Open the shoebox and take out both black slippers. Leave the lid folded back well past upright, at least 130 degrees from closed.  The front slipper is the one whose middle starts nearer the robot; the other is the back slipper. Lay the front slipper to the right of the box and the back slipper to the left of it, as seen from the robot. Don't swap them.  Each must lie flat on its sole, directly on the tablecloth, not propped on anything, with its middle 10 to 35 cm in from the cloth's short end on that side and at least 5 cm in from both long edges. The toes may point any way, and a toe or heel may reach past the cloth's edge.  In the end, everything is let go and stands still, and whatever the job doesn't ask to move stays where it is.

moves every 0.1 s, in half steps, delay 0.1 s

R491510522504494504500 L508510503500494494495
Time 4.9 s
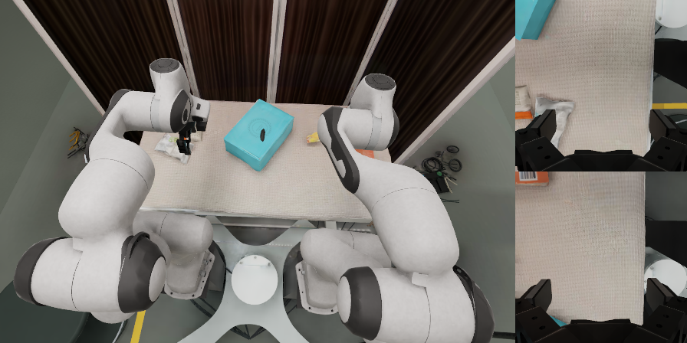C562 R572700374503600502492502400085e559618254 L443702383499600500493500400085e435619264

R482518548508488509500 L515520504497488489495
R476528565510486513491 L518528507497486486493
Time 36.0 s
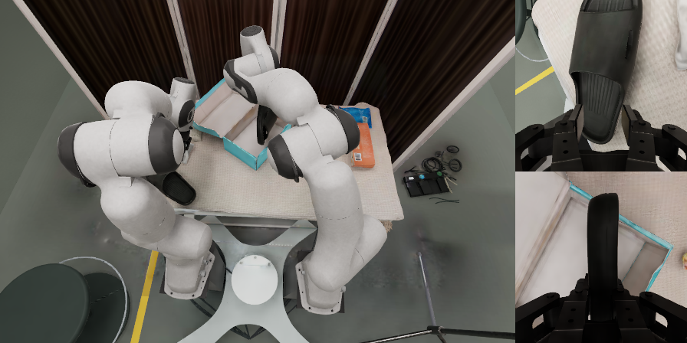C562 R508725451516599501598484489012e532634339 L420742388477588460545547576036e437612320

R556498457502490490490
R554500461500490489490
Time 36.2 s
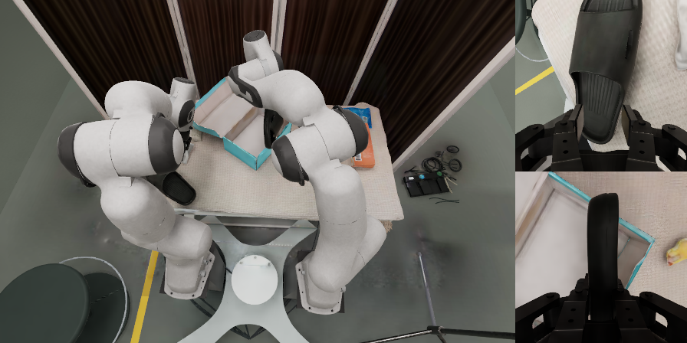C562 R514725447520598502598480492012e535629335 L420742388477588460545547576036e437612320

R554502461502490487490
R554502458502492487490
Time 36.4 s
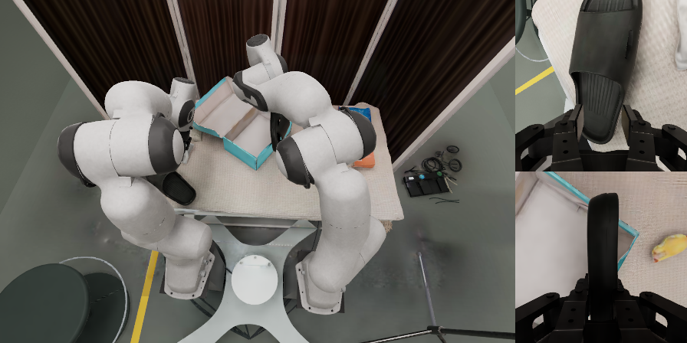C562 R519725443524597503597476496012e537626331 L420742388477588460545547576036e437612320

R552502458503492489490
R554502461503492489490
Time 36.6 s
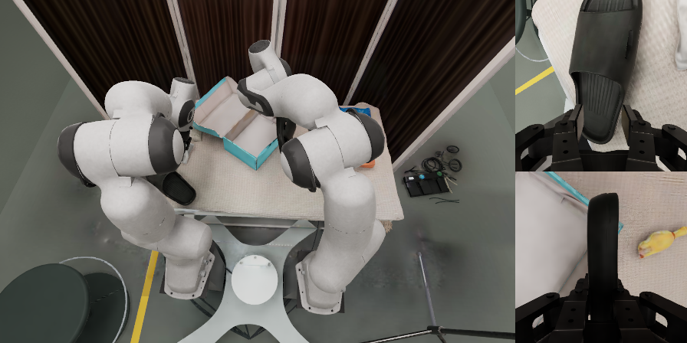C562 R525725438529596504596471498012e539623328 L420742388477588460545547576036e437612320

R556504460503490489490
R553508460502490487490
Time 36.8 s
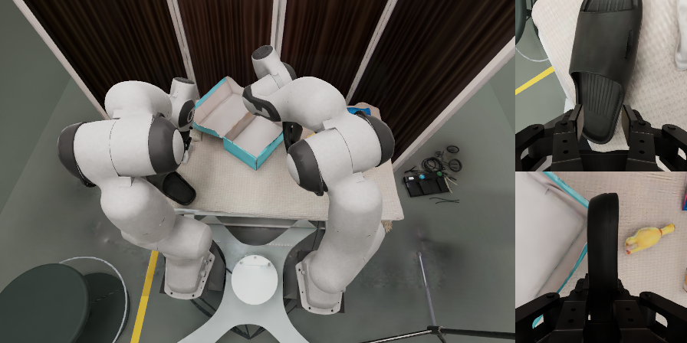C562 R531725434533594506594467501012e542620324 L420742388477588460545547576036e437612320

R553510460502492487490
R553514463502492487490
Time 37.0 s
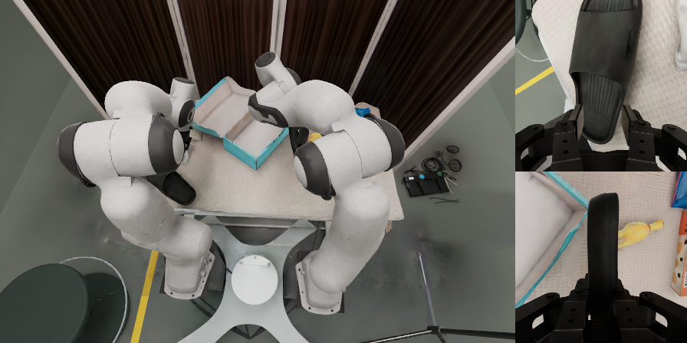C562 R536726430537593507593463504012e545618321 L420742388477588460545547576036e437612320

R553516463503492489490
R553518463503492489490
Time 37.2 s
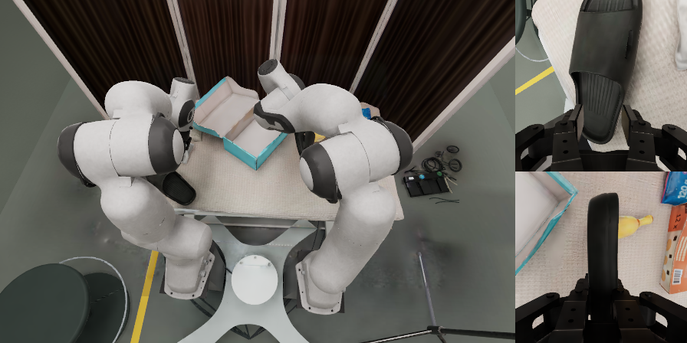C562 R542728426541591508591459507012e548617319 L420742388477588460545547576036e437612320

R552518461503490489490
R550522463502492490490
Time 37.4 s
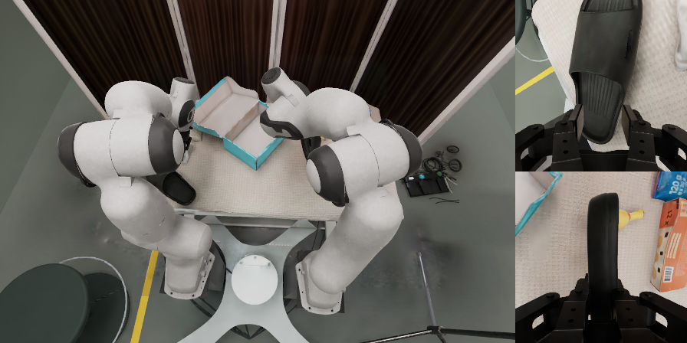C562 R548730422544589510589455509012e551615316 L420742388477588460545547576036e437612320

R550524465502492490490
R551526467503492489490
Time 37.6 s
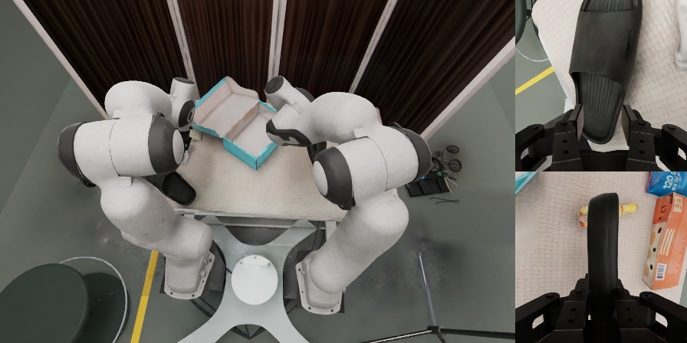C562 R553732418547587512587452512012e553614314 L420742388477588460545547576036e437612320

R550528468503492489490
R549530464502492490490
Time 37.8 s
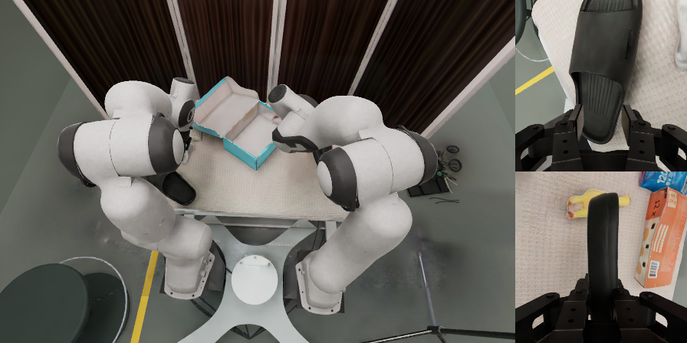C562 R558735414551585514584448514012e555613313 L420742388477588460545547576036e437612320

R549528467502492490490
R550526468503492489490
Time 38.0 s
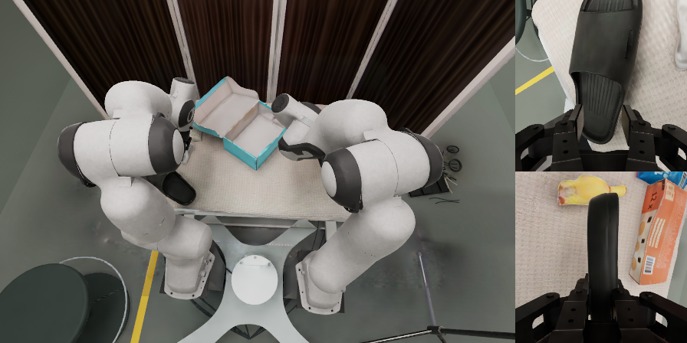C562 R563738410553583515582445516012e557613312 L420742388477588460545547576036e437612320

R549528467503492489490
R549528467503492489490
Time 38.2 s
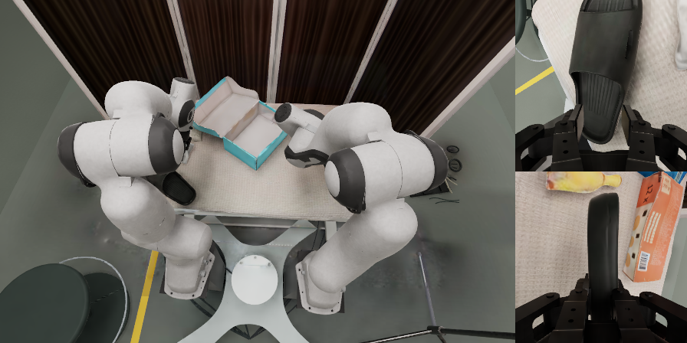C562 R568741407556581517579441518012e559613311 L420742388477588460545547576036e437612320

R549528467502492490490
R550526465502490490490
